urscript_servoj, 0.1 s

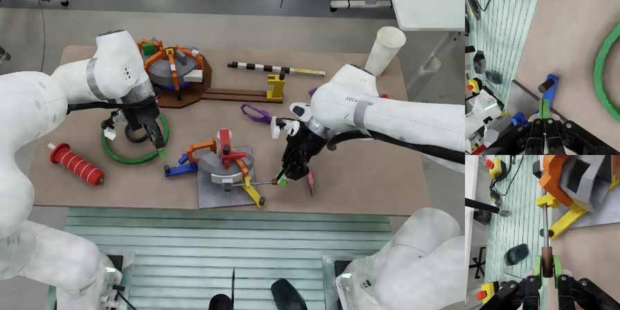R joints 55 -22 -29 -152 32 114 -76, 231 -139 108, -49 45 -74, 86 10 -50, 15. L joints -14 -9 -4 -138 -26 103 -123, 306 194 95, -50 -28 -82, 72 41 -57, 0. Camera -150 0 1036, 44 0 -90, 2 -100 1
servoj([0.9655, -0.3915, -0.5103, -2.6565, 0.5526, 1.9945, -1.3198]) # right
rq_move(209) # right
servoj([-0.2522, -0.1618, -0.0743, -2.4135, -0.4506, 1.7916, -2.1525]) # left
rq_move(255) # left

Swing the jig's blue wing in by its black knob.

rq_move(255) # right
servoj([-0.2524, -0.1589, -0.0737, -2.4088, -0.4570, 1.7895, -2.1487]) # left
rq_move(254) # left
